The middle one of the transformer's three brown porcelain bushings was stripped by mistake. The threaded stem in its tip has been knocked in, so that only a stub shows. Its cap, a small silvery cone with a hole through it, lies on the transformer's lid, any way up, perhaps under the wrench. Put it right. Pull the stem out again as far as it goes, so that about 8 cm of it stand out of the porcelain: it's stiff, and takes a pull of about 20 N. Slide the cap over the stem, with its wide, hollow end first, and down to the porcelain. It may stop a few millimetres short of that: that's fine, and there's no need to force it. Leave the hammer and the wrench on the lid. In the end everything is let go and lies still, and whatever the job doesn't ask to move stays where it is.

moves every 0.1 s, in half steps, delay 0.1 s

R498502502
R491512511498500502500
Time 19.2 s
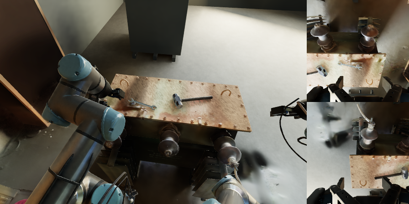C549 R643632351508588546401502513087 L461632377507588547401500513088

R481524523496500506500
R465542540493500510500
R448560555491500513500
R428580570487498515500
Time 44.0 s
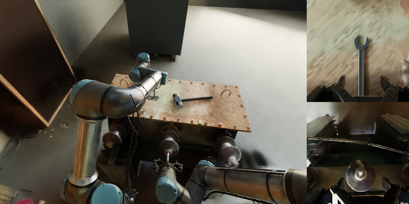C549 R528713333511577563401500516087 L494714462500600499468500405084

L502490502
L502492502
L502494502
L502496500
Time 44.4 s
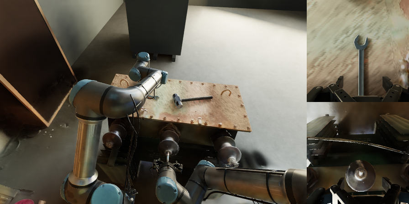C549 R528713333511577563401500516087 L494713462500600499468499405088

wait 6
L458470495500494500500
L355392477500478500500
L227294437500460500500
L245310438500462500500
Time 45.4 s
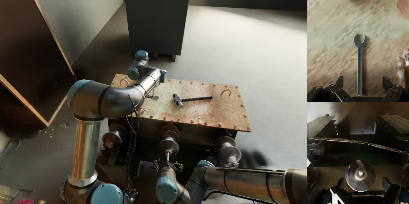C549 R528713333511577563401500516087 L489707461500600500471500404088

L301350445500470500500
L258316401500464500500
L317362416500472500500
L270322371500464500500
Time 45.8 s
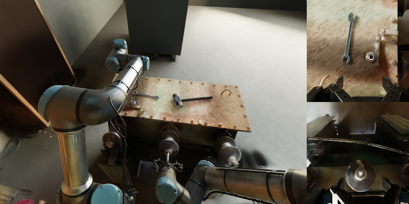C549 R528713333511577563401500516087 L460685454500600500486500401088

L324364395500472500500
L340376392498474500500
L393416421498482500500
L431446448498488500500
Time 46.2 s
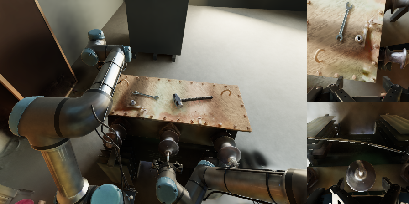C549 R528713333511577563401500516087 L437667441500600500498500400088

L462470472500492500500
L479484485
L488492493
L494496496
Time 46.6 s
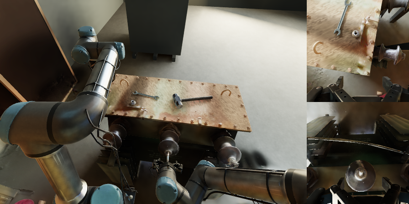C549 R528713333511577563401500516087 L431662436500600500502500400088

L496500498
hold
hold
hold
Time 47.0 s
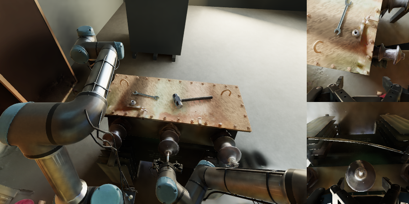C549 R528713333511577563401500516087 L430662436500600500503500400088

hold
R496500504
R483500515498504506500
R462500532495512512500
R436502554493520522500
R411504579488530529500
R387504601486538537500
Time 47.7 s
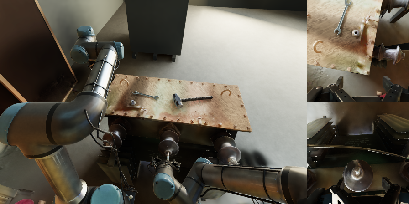C549 R524712336510579561402496520087 L430662436500600500503500400088

R370506626481546545500
R357504647477554551500
R347504669474562557500
R344502687472568560500
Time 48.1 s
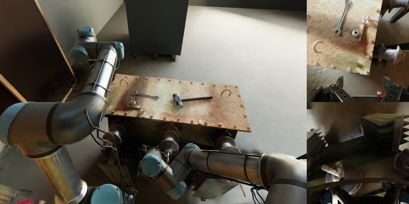C549 R509713350506584554409482538087 L430662436500600500503500400088

R347500703468574562500
R352498715466580564500
R391498670473562548500
R401496674471564548500
